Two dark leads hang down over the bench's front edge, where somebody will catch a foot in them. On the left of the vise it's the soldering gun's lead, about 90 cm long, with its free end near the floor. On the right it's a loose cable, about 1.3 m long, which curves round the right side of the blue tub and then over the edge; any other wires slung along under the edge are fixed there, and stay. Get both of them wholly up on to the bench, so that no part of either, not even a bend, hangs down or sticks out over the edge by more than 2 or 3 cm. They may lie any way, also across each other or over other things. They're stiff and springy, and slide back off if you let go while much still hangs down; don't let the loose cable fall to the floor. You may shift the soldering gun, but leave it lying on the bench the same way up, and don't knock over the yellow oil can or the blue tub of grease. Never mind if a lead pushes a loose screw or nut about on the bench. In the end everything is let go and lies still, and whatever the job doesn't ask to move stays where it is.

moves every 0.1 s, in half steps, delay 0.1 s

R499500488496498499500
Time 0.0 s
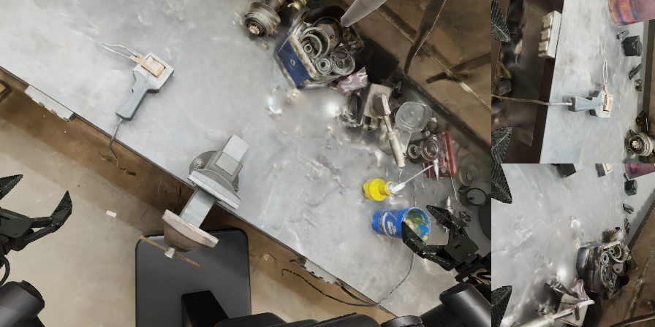C571 R665659245466559573591501542095e657668148 L447694263530559575594497465095e470677148

R498500476493498496500
R499498445484494492500
R497498418476490487500e525434426
R499498402471488484500e521416410
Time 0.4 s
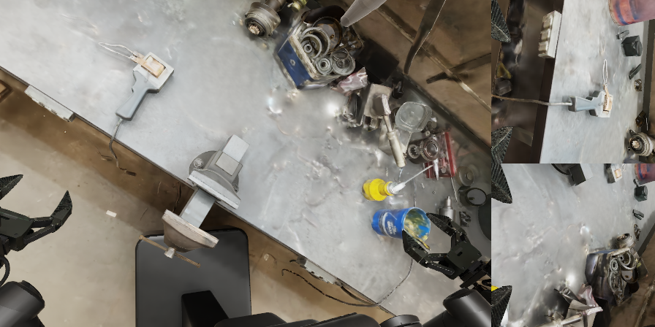C571 R664658237464565567589502545095e658664142 L447694263530559575594497465095e470677148

R501500386467488481500
R503504384464488480500
R503510386466488479500
R509522385466488479500
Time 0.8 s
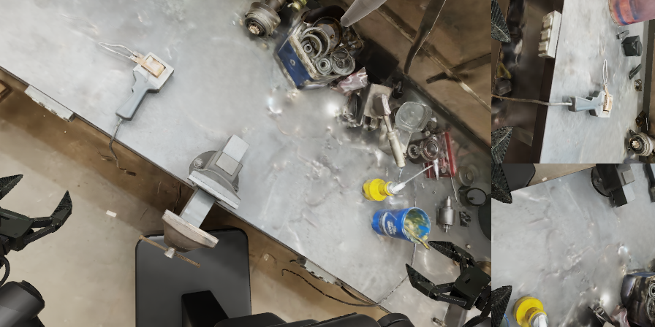C571 R663658215468582547584502554095e659647124 L447694263530559575594497465095e470677148

R513532386466488479500
R519544390470486478500
R522554394472486478500
R524566404474486479500e408420442
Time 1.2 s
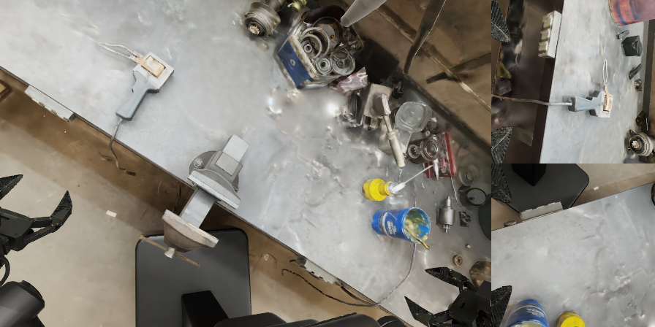C571 R667667191481595523576500565095e644630108 L447694263530559575594497465095e470677148

R526572413476486479500e414408453
R529576407475488481500
R526578411479486480500
R527578409479486480500e486240526
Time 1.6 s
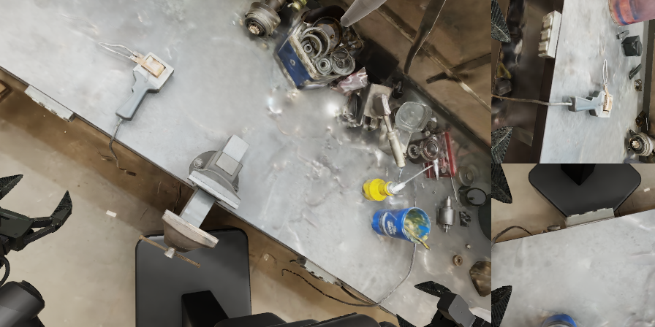C571 R674681180495599512568495573095e631610102 L447694263530559575594497465095e470677148

R531582381468484477500e501308539
R523580381466484479500
R519576411475484481500
R513566433482488486500e539464525
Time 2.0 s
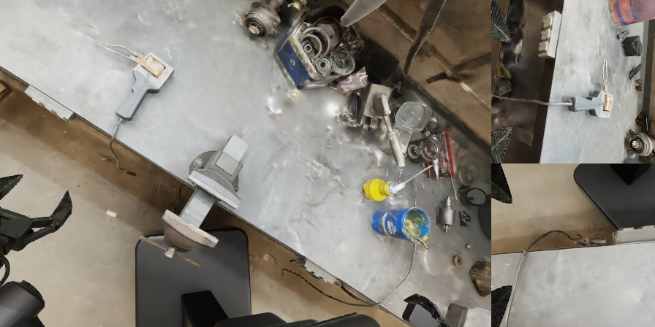C571 R681695161512599495558497581095e631584106 L447694263530559575594497465095e470677148

R510556446487490491500e549464531
R504536458488490495500
R501522471491494496500
R501512487e522488513
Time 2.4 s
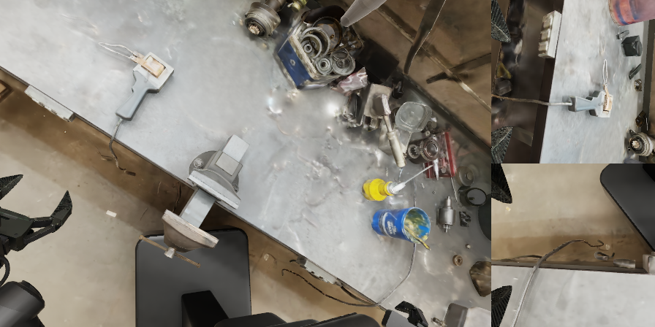C571 R684704152521597488552499585095e638579110 L447694263530559575594497465095e470677148

R497506497e515486513
hold
hold
hold
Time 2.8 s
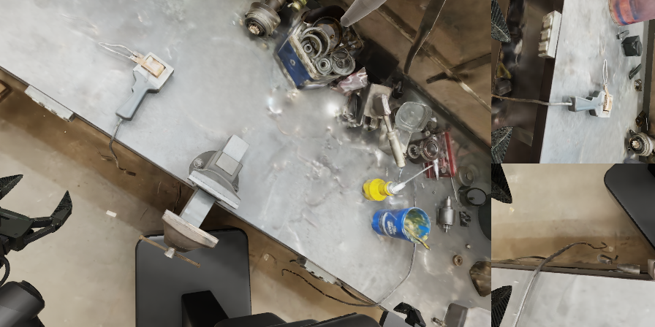C571 R684706151521597487552500586095e641578111 L447694263530559575594497465095e470677148

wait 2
R497514497500494498475
R492526492499488496475
R479562480499476494479
R471590472498464490490e570534518
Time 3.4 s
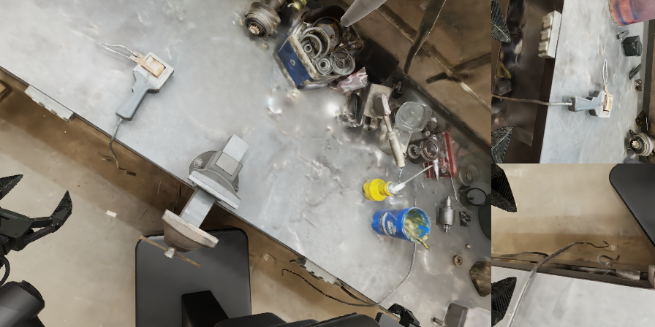C571 R684710150526596489545498589075e643580112 L447694263530559575594497465095e470677148

R454614464495456489500e581570513
R447624461493450489500
R443632462496450491500
R453632466495450489500
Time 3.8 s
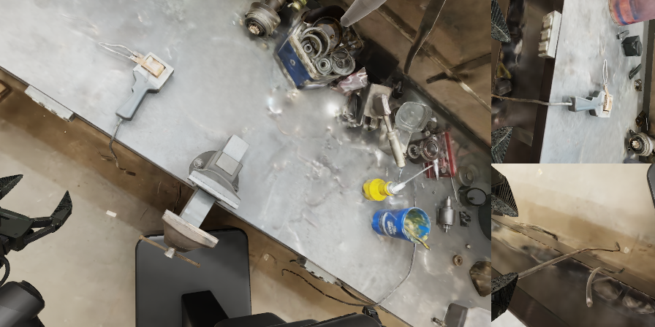C571 R679731143540592498512497599070e655594113 L447694263530559575594497465095e470677148

R466636479497456488500
R480638495500458490500
R501634514502466491500
R514632523503472495500
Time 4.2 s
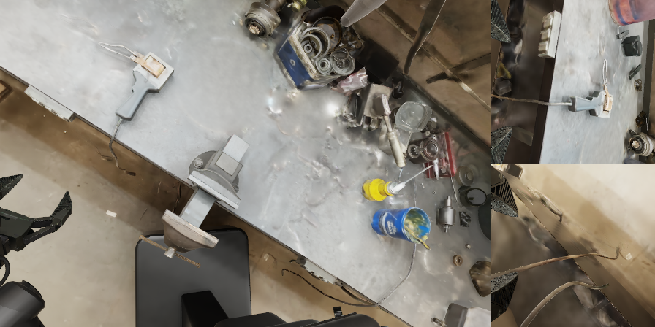C571 R674757138546588510479500598070e654621111 L447694263530559575594497465095e470677148

R521610534503478495500
R520592530501484496500
R512564524501490498500
R508540515502494500500
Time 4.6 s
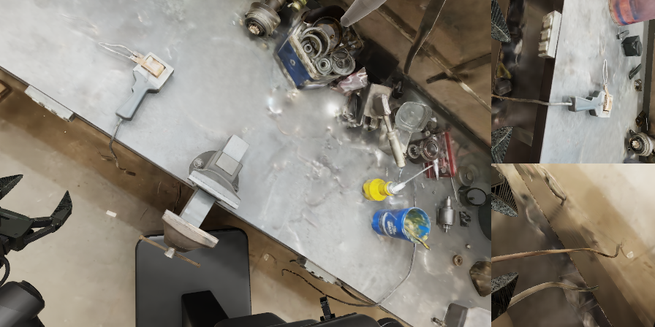C571 R677778143547587517464500593070e651639114 L447694263530559575594497465095e470677148

R502518508
R500506502
hold
hold
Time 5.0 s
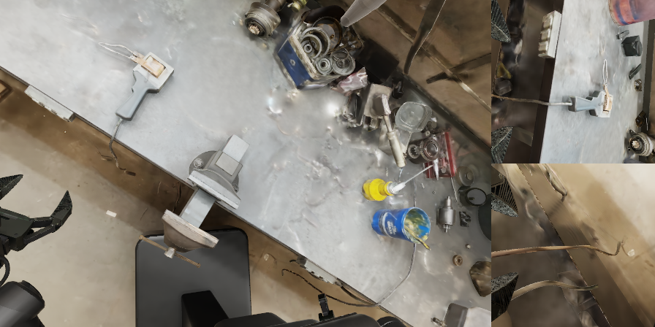C571 R678781144546587519462500593070e651643116 L447694263530559575594497465095e470677148

R502512501500500500478
R507520504500500500478
R519540512500500500482
R527558518500500500493
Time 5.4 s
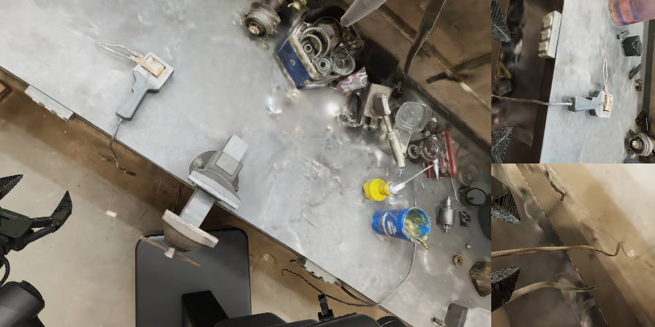C571 R679784144546587519462500593052e650646117 L447694263530559575594497465095e470677148

R535568524
R536574528
R533566527
R527556524
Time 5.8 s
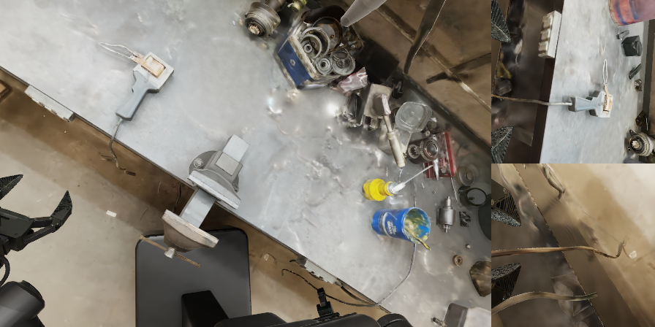C571 R686798147546587519462500592048e648657124 L447694263530559575594497465095e470677148

R517538519
R509524512
R504512507
R500504502
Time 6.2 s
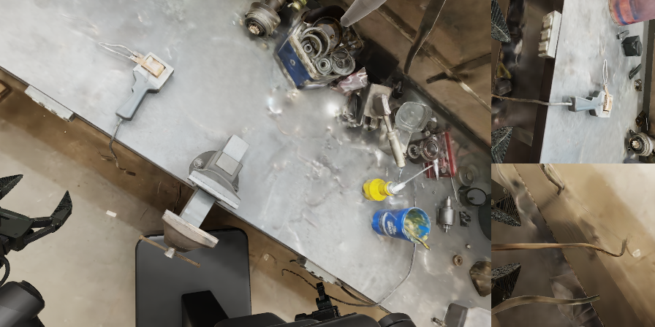C571 R690805150546587519462500593048e645664130 L447694263530559575594497465095e470677148

hold
hold
hold
R498502500500500500460
R498502500500500500460
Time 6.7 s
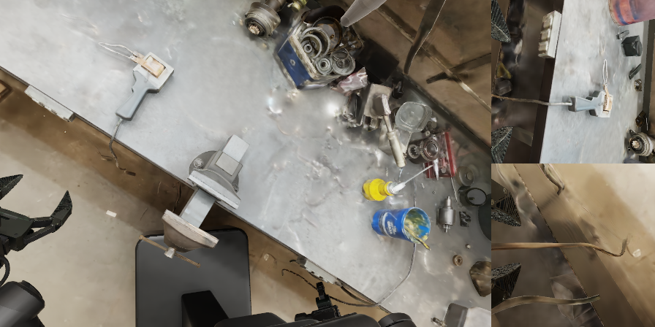C571 R689805150546587519462500593039e645665131 L447694263530559575594497465095e470677148

R500500500500500500461
R500500500500500500480
R500500500500500500493
R500500500500500500493
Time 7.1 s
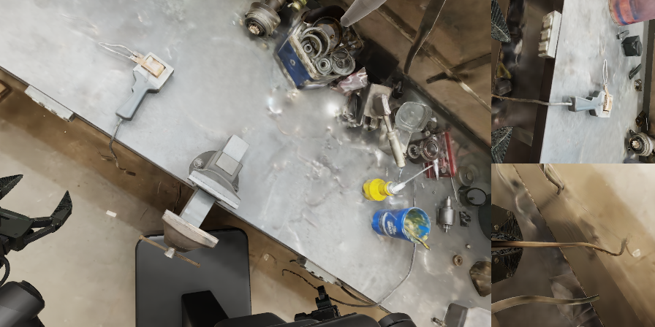C571 R689805150546587519462500593008e645665131 L447694263530559575594497465095e470677148

R500500500500500500493
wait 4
R497484497500502498493
R492470494498504499493
R486432483495510497493
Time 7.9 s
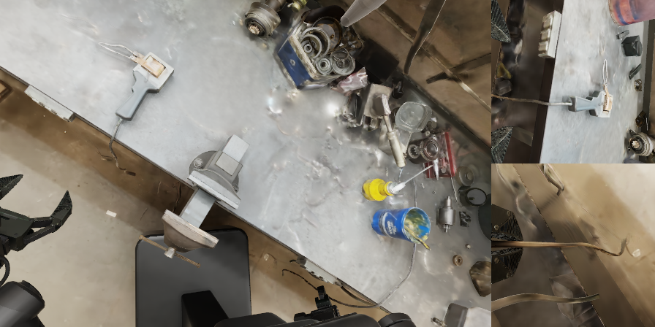C571 R688803150547587518463500593008e646662129 L447694263530559575594497465095e470677148

R484400477494514493493
R473382472493518498493
R467374467492522502493
R468370479497530513493
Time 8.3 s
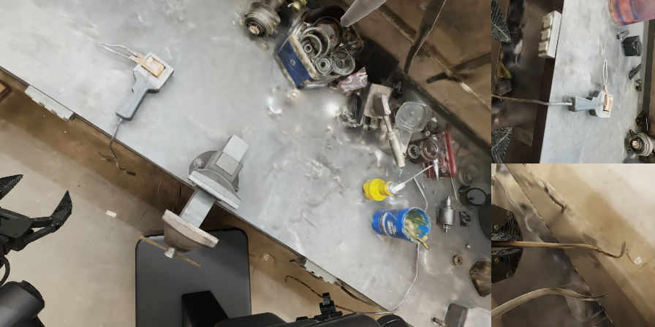C571 R682780146550586506478506597008e652644118 L447694263530559575594497465095e470677148

R466374486499536523493
R473386500501538531493
R474402504505540536493
R482404513506538534493
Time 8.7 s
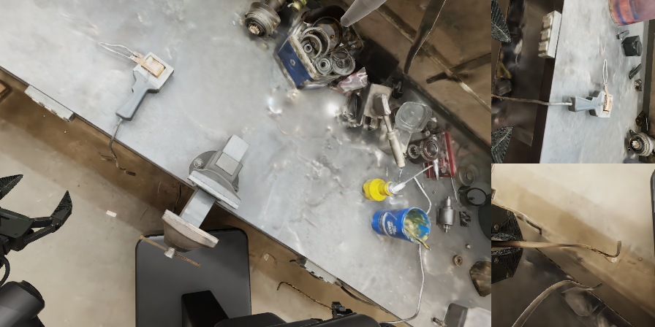C571 R675761145532595496504503600008e658623113 L447694263530559575594497465095e470677148

R483406508506538534493
R483406508506540534493
R489406505506540534493
R489406507506540534493
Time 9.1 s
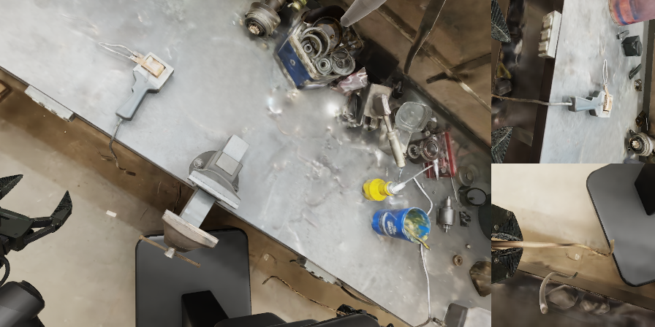C571 R668743148502600496533503594008e658601113 L447694263530559575594497465095e470677148

R491408504504542532493
R486398510504538534493
R481388515505534538493
R478382518505524538493
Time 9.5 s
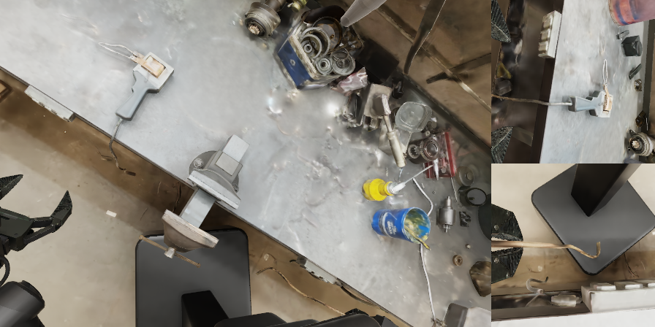C571 R660719153469595506559514579008e652586113 L447694263530559575594497465095e470677148

R474380521505516538493
R469378524505508536493
R469380524506500534493
R466382531508498533493
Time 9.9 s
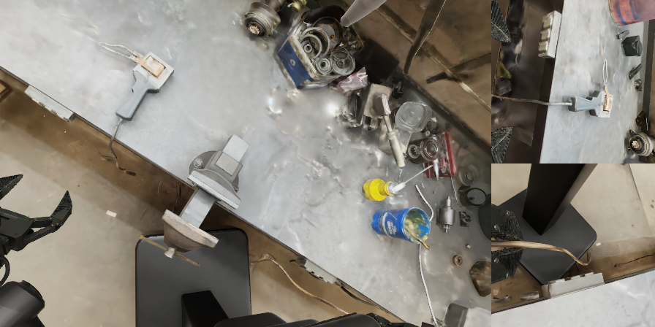C571 R652697159446583514559526576008e649577116 L447694263530559575594497465095e470677148

R465384535508498533493e502454533
R466392554510502531493e504458534
R465402568511506530493
R466422591514514525493
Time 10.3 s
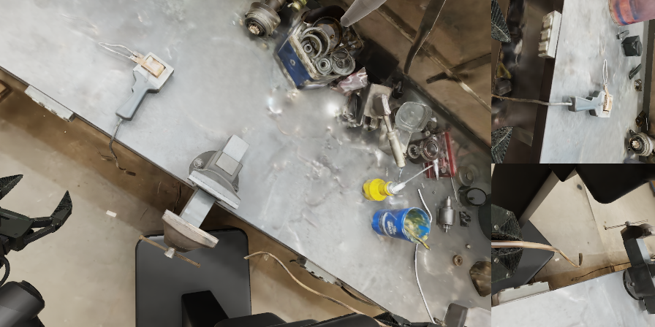C571 R644670172426564523553534578008e649568121 L447694263530559575594497465095e470677148

R471440608515520519493
R476464621516526515493
R483482626517530510493
R484496627516530506493e520528489
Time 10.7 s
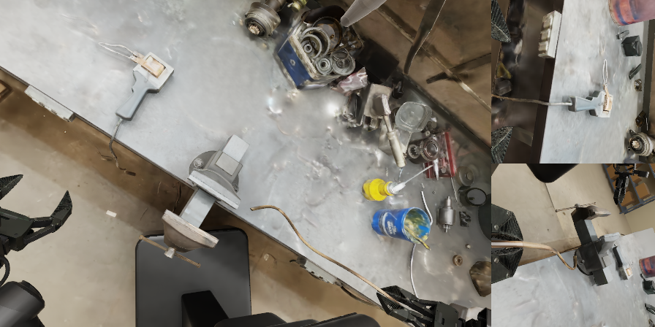C571 R641662197428552546566531569008e651568124 L447694263530559575594497465095e470677148

R483504632515530504493e527542485
R477512633516524500493
R474522630513518495493
R469534625508512492493
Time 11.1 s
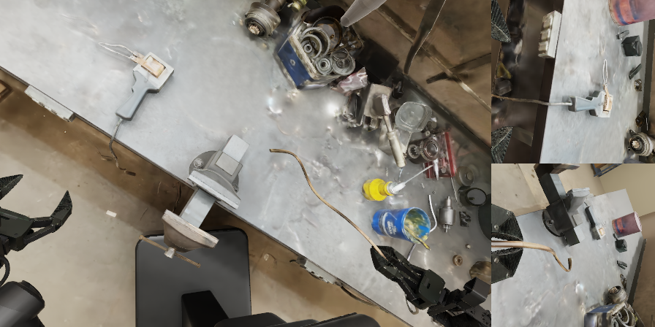C571 R639665221439548563579524557008e658574124 L447694263530559575594497465095e470677148

R464542622506506490493e588576540
R458552615503500487493e595586559
R457554618504496483493
R453560612500492482493
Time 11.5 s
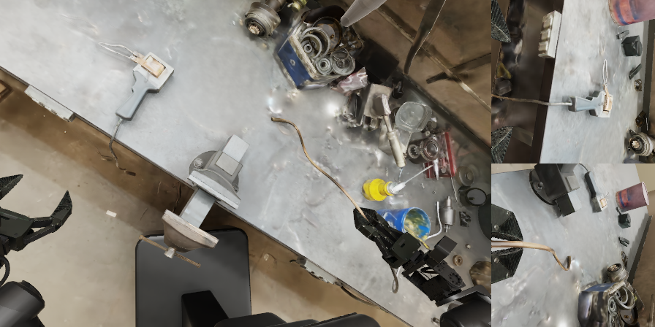C571 R636676245450553568585514551008e675588135 L447694263530559575594497465095e470677148

R454566608497492480493
R457572595498492482493
R460578582496492484493
R473584560493494489493
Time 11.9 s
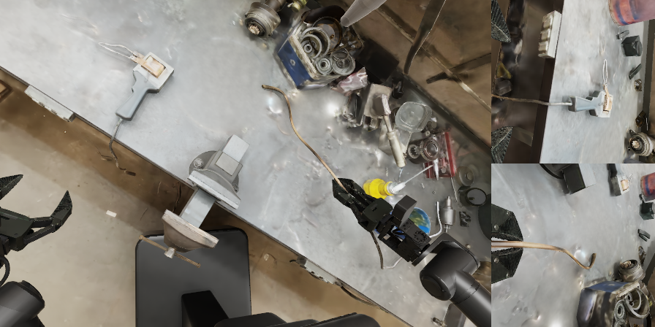C571 R630692266457562566585502553008e689601159 L447694263530559575594497465095e470677148

R478582546494496493493
R488586528492498494493
R489584515490496494493
R493572512491498496493
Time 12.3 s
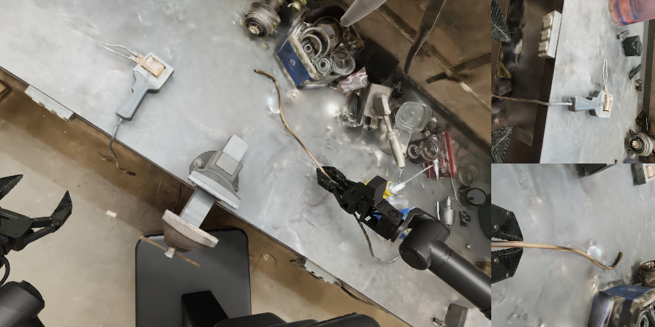C571 R627708275460567562584499554008e691611177 L447694263530559575594497465095e470677148

R494562510493500498493
R495542505
R496528501
R498514500
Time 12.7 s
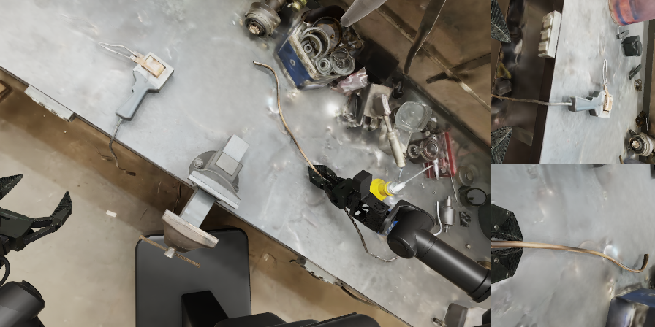C571 R627718277461570560584500555008e690616185 L447694263530559575594497465095e470677148

R500508498
R500504498
R498504499
R498502499
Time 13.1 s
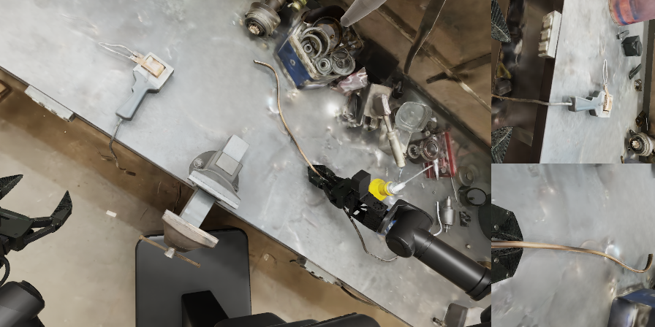C571 R627720277461570560584500555008e690617185 L447694263530559575594497465095e470677148

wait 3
R500502498498500499540
R500502498498500499540
R497496505502498500540
R499496502502500500537
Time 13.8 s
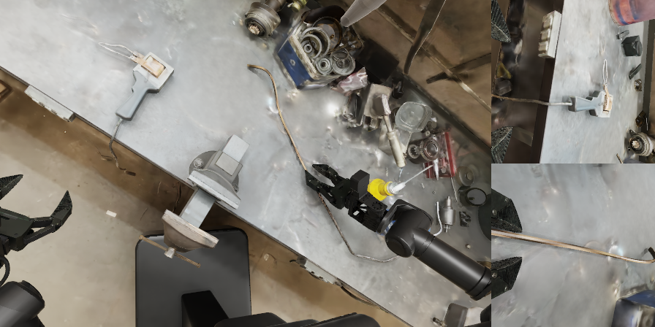C571 R627720276461571559583500555044e690617186 L447694263530559575594497465095e470677148

R500498500500500500525
R500500500498500500515
R502500501500500500505
hold
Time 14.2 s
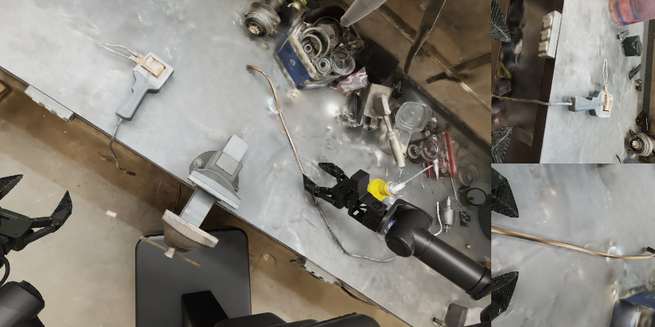C571 R626720276461571559584500555068e690617186 L447694263530559575594497465095e470677148

hold
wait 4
R501486494
R502472489498498499500
R503430485498498499500
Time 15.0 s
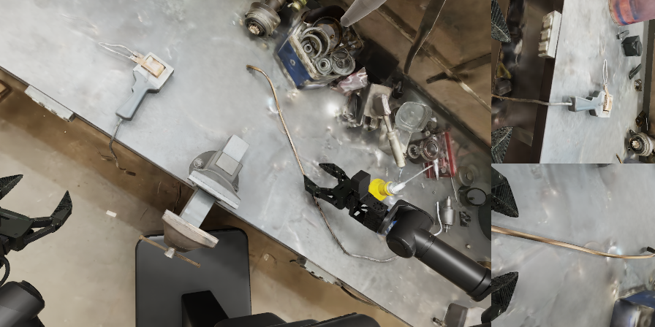C571 R627718275461572558583500556069e691614182 L447694263530559575594497465095e470677148

R504396483498498499500
R511378470499496496500
R518374456499494494500
R531390433499496494500
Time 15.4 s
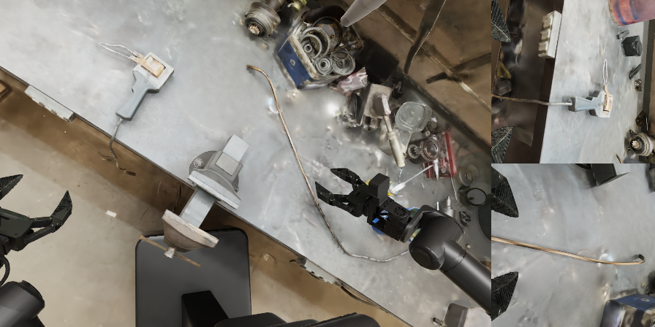C571 R628698266461576552581502558069e690606167 L447694263530559575594497465095e470677148

R540404418499496494500
R546424402494498493500
R551432403496498491500e440472362
R547446414496500491500e436482380
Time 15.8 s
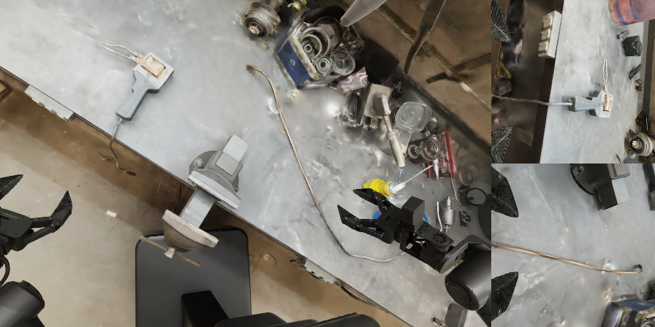C571 R635684248461579547579502562069e684597147 L447694263530559575594497465095e470677148

R537448433499502494500
R526466455
R520480472499500496500
R507490488
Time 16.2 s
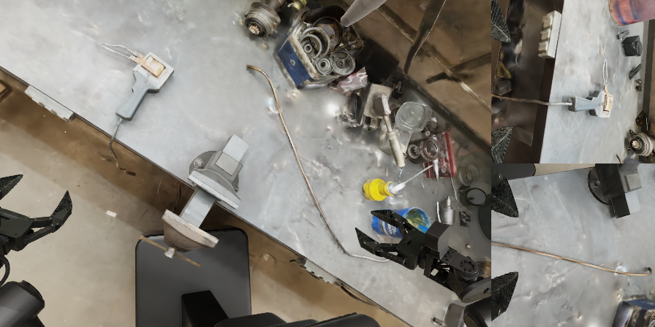C571 R641676235464582545579501562069e674594129 L447694263530559575594497465095e470677148

R501496498
hold
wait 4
L509504512498502500490
L518506524497502503490
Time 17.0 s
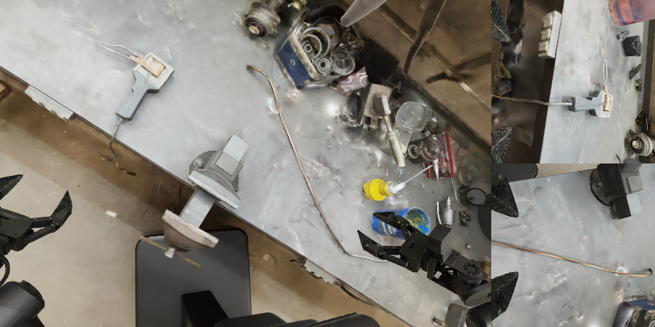C571 R642675234464582545578500562069e672593127 L448695263531559574593496465094e469677150

L540514554493504506492
L559520580491508506495
L577522598489512507500
L579524604486512510500
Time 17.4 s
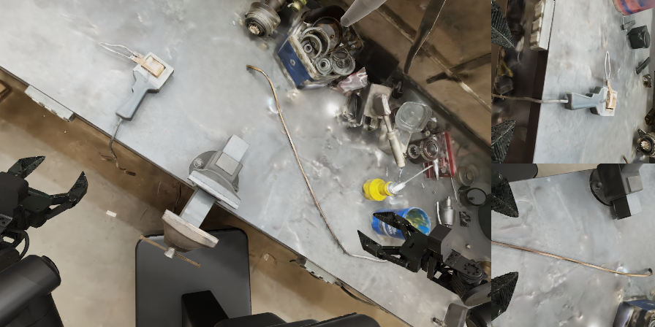C571 R642675234464582545578500562069e672593127 L456699275530565570593498462085e466677159

L584524607488514509500
L582522610488512509500
L570520594489510507500
L559510582491508506500
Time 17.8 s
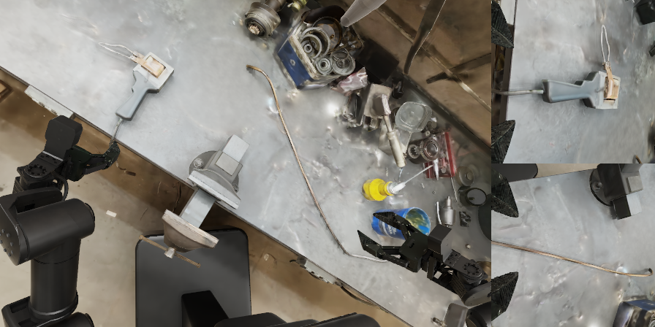C571 R642675234464582545578500562069e672593127 L472705295531573561590499456085e462675181

L534508556493504506500
L525502535
L510502516
L505500505
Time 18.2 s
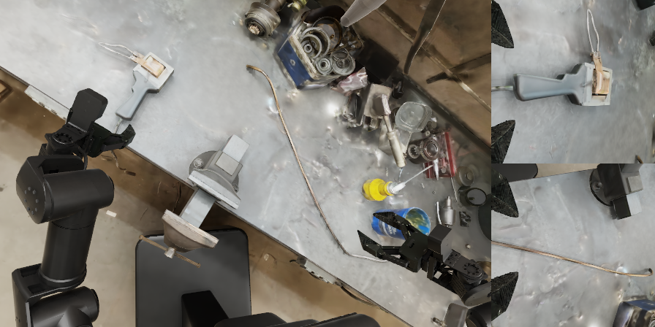C571 R642675234464582545578500562069e672593127 L479707305530576557588500453085e463672193

hold
hold
hold
L501506506500500500489
L504512509500502500489
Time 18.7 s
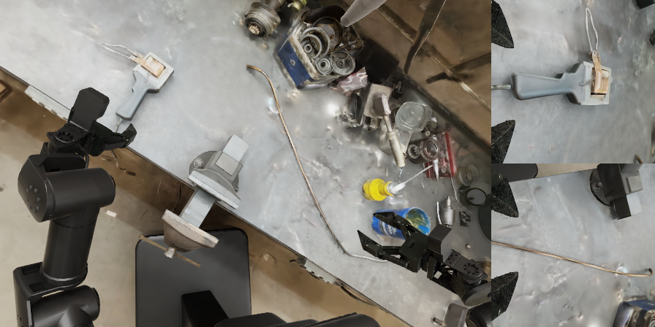C571 R642675234464582545578500562069e672593127 L479707306530576557588500453084e464672194

L511528518500502500491
L514540525
L522550530
L523552534
